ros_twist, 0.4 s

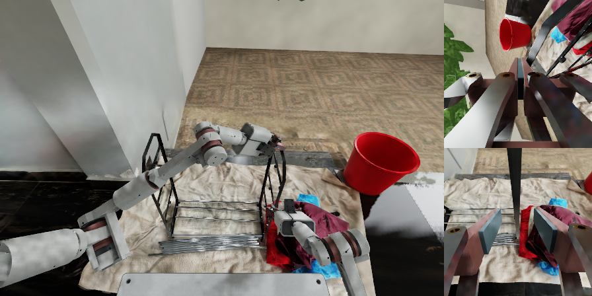R 479 -193 388, 70 -2 -71, -2 -100 1, 44. L 603 -190 560, 39 -74 -55, -26 48 -84, 0. Base. Camera 113 1 1045, 71 0 -71, 0 -100 0

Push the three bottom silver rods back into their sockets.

right_twist: {linear: {x: -0.007, y: 0.016, z: -0.013}, angular: {x: -0.03, y: 0.06, z: 0.08}}
right_gripper: {position: 0.044}
left_twist: {linear: {x: -0.002, y: 0.000, z: 0.000}, angular: {x: 0.00, y: 0.00, z: 0.00}}
left_gripper: {position: 0.000}
cmd_vel: {linear: {x: 0.000, y: 0.000}, angular: {z: 0.000}}
